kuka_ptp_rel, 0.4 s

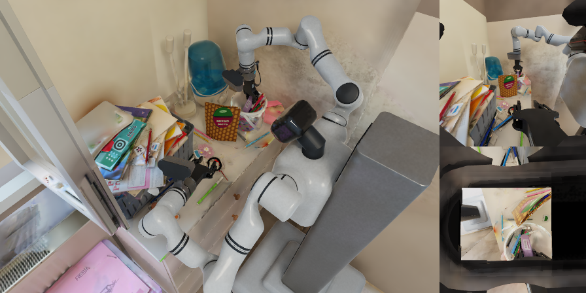R joints 89 61 -146 -65 -77 -101 143, 367 -244 160, -4 -20 -98, 97 -24 1, 29. L joints -4 -84 59 101 62 97 -128, 270 165 221, 25 -88 -40, -96 -27 0, 43. Camera -132 602 1049, 39 -49 -78, -78 -62 0

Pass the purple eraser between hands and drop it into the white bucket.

R: PTP_REL {A1 -1.22, A2 0.72, A3 -0.37, A4 -1.14, A5 -0.67, A6 1.64, A7 0.86}
R: GRIP(12.8)
L: GRIP(44.5)
